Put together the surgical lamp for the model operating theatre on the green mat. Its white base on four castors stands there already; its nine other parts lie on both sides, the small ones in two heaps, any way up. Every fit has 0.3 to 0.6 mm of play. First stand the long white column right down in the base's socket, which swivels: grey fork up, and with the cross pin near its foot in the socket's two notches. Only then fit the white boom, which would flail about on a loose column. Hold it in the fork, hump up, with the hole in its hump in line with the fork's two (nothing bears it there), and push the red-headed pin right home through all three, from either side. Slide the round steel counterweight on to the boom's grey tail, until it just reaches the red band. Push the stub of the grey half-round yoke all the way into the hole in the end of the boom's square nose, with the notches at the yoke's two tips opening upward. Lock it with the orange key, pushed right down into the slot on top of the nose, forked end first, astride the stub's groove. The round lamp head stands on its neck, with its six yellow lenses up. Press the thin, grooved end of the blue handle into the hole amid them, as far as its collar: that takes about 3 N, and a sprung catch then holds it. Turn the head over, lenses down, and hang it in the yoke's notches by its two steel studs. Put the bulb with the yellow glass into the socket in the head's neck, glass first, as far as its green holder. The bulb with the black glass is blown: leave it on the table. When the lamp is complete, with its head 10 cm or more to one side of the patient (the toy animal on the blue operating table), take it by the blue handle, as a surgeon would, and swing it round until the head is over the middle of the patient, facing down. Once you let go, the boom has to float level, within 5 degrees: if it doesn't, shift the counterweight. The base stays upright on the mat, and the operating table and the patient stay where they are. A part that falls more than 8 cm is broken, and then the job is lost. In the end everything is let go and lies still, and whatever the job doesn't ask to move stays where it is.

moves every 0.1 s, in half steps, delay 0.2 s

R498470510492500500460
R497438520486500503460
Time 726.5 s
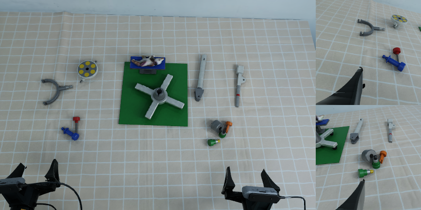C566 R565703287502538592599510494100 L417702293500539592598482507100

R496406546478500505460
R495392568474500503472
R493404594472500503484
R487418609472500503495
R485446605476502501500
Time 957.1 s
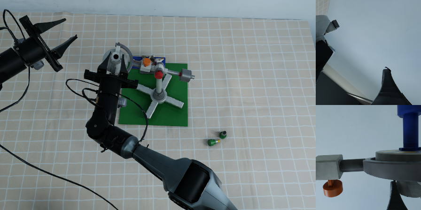C566 R472666361511502599404475511029 L446640366574509567457430557042

R500496496506504494490
R500498498506504492490
R500498500502504490490
R500498502498502490490
R500496502494500494490
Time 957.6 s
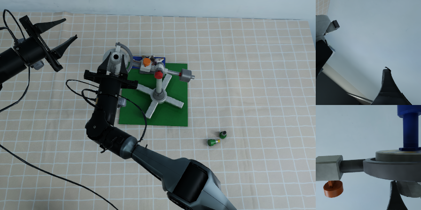C566 R472666361513500599403478512029 L446640366574509567457430557042

R500496502490498500490
R500498502492496506490
R502498502494496510490
R502498502499496512490
R504500500503496512490
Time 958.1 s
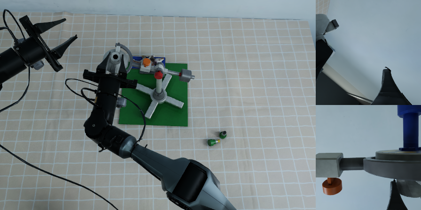C566 R472666361512504599403479513029 L446640366574509567457430557042

R502500498509498512490
R500500496510498508490
R500500496512500501490
R500500496512502495490
R500498500504502496490
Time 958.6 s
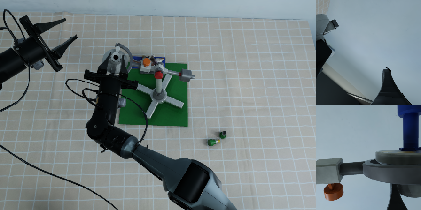C566 R472667361511501599404474511029 L446640366574509567457430557042

R502498502496502494490
R500496502
hold
hold
hold
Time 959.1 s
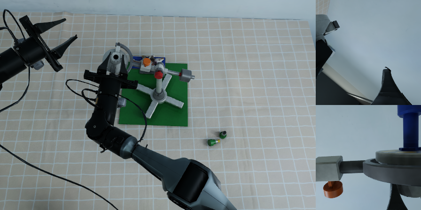C566 R472666361512502599404477512029 L446640366574509567457430557042

hold
R498502500504500500490
R498506500506500500490
R498510500508502502490
R500512500508504502490
R500510500506502500490
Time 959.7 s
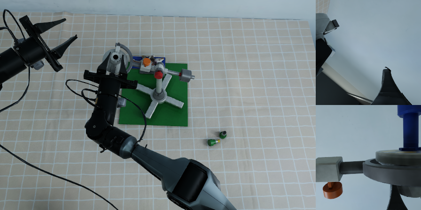C566 R472667362513500599404477512029 L446640366574509567457430557042

R500506498
hold
hold
hold
hold
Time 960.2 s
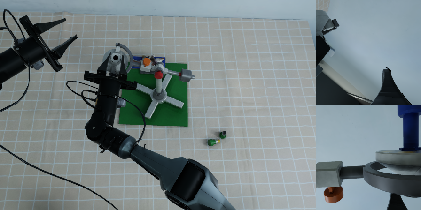C566 R472668362513499599404477512029 L446640366574509567457430557042

hold
hold
hold
hold
hold
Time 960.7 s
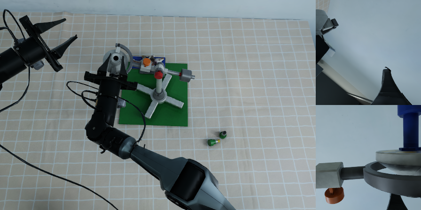C566 R472668362513498599404476512029 L446640366574509567457430557042

R498500502494500496490
R496504502488500493490
R496508506481500489490
R496512508477498489490
R494516508473498489490
R492518508473498489490
R494518508471498489490
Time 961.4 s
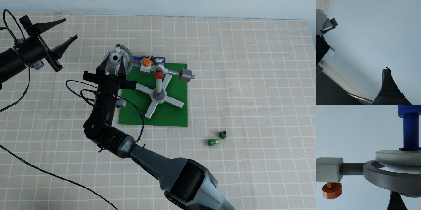C566 R471668362514506599402486515029 L446640366574509567457430557042

R494522510471498489490
R494524510471496489490
R494524510471496489490
R494520506480496493490
R496518504486498499490
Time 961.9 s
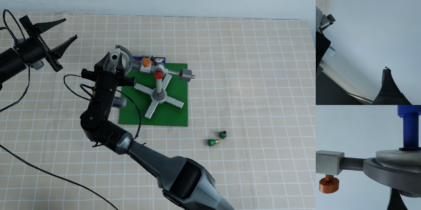C566 R470669363515518597401495516029 L446640366574509567457430557042

R496516504492498500490
R496514504492498502490
R498514504494498502490
R498514504494498502490
R496512502494498502490
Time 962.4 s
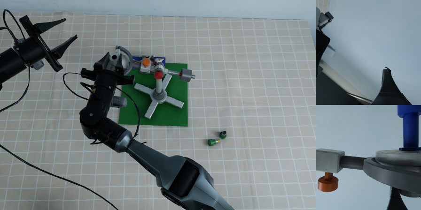C566 R470670363515521597401498516029 L446640366574509567457430557042

R496510502
R498506502
hold
hold
hold
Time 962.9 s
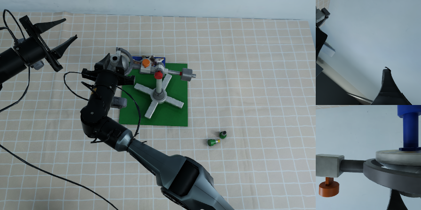C566 R470672363515524596401497516029 L446640366574509567457430557042

hold
R496498498502498500516
R494498498502498500516
R495492476500500500513
R494484456
R515484433495506514500
R534480414491510530500
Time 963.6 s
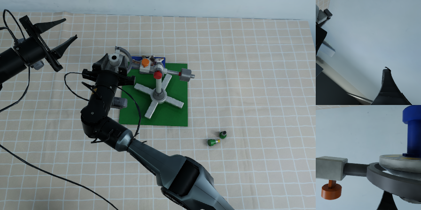C566 R471672362515525596401499516043 L446640366574509567457430557042

R572490420484520551500
R603502433479528565500
R617518438475536569500
R621526438475540567500
R617532434479540563500
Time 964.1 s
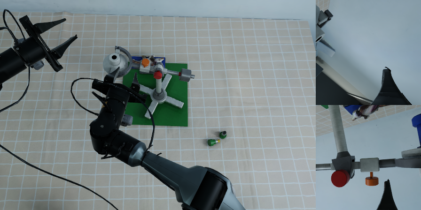C566 R488672346519542589411469534043 L446640366574509567457430557042

R613536428481540561500
R607542429481544559500
R603548431481548559500
R597556441483554557500
R592560449485560557500
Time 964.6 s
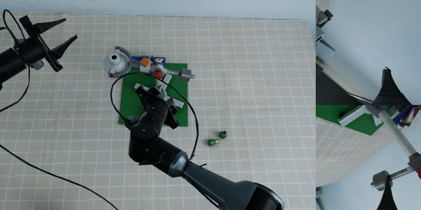C566 R510678333525561576440449561043 L446640366574509567457430557042

R582562458487566555500
R574562462489568555500
R566560465490570551500
R562558467490572549500
R556554467492574546500
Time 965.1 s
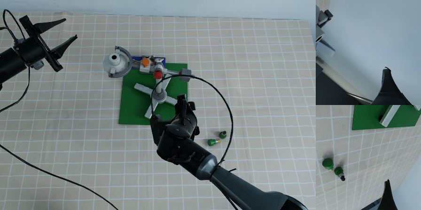C566 R529691324531577556493443582043 L446640366574509567457430557042

R552550465494574544500
R548548466496576542500
R544546466496578542500
R540544466496578540500
R536542466496578538500
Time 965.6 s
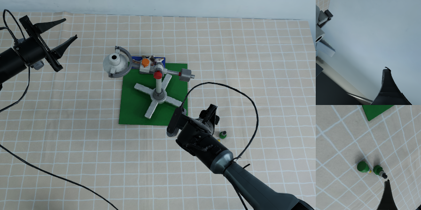C566 R542702317532589532555455570043 L446640366574509567457430557042

R532540466498580534500
R528538467498580532500
R524536467497582530500
R522534467497582530500
R518530467497582528500
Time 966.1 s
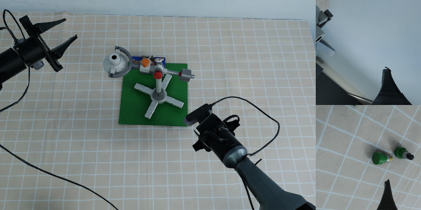C566 R550709311526595515589470533043 L446640366574509567457430557042

R516530467497584528500
R513526469497584526500
R509526474497584524500
R503524478497584522500
R499522482497584522500
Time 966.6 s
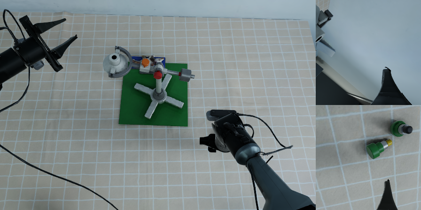C566 R554715305514599500597486478043 L446640366574509567457430557042

R496520490495584522500
R492518496495584522500
R486518509493584522500
R481518521493584522500
R472514543493580522500
